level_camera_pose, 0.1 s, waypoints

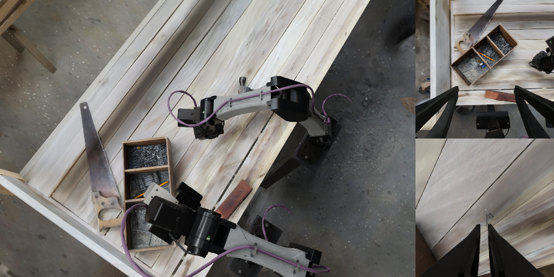R -5 1138 336, -3 100 0, 98 3 19, 12. L -104 855 50, -40 88 27, 55 0 83, 90. Camera 1169, 0 96 27, 100 0 0
R499785334497600500598503519012 L474714263460588527555500583090

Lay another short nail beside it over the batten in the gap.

R498784334496600500598504522012
